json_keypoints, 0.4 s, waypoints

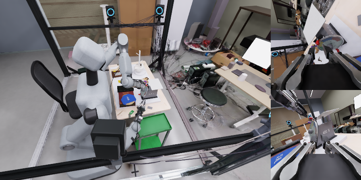R 412 124 95, 53 83 13, 81 -47 -35, 17. L 438 231 207, 64 45 -62, -38 -52 -76, 26. Camera 126 -650 1070, 17 68 -71, 97 -23 1
{"right": {"points": [347.9, 23.9, 78.5, 396.9, 132.6, 101.1, 427.0, 115.4, 88.3]}, "left": {"points": [361.4, 177.1, 282.4, 429.1, 219.6, 190.0, 446.5, 243.3, 224.9]}}

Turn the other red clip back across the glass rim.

{"right": {"points": [347.9, 23.8, 78.6, 396.7, 132.7, 101.4, 427.3, 115.3, 88.3]}, "left": {"points": [381.8, 189.4, 264.1, 449.9, 234.3, 173.1, 467.1, 257.5, 209.1]}}
